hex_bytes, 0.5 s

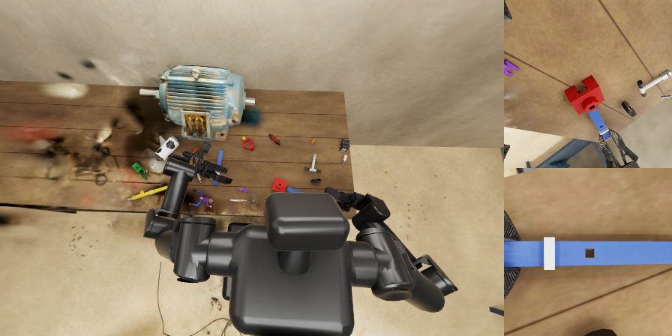R 396 1151 152, -23 97 10, 35 -2 94, 24. L -100 1075 271, 85 49 -17, 28 -71 -65, 103. Camera 1179, 0 96 29, 100 0 0

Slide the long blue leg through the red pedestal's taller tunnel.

88581684882C7D67ECCA9800800800800800800000
